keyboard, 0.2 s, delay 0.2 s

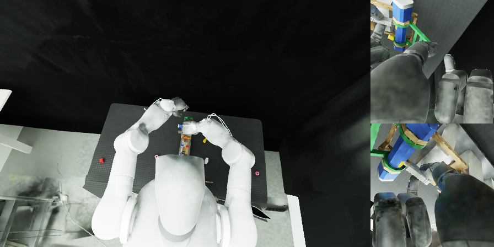R 20 1130 472, -22 93 30, 94 28 -18, 10, tips -38 -88 191, -36 -102 191, -21 -77 97, -3 -80 91, 17 -87 79. L 7 1064 583, 12 99 7, 53 -13 84, 18, tips -42 87 192, -40 110 192, -20 80 100, 0 82 92, 19 85 84. Camera 1242, 2 90 43, 100 -2 0

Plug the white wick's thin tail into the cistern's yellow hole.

R> d1 w3 x10 L> z2
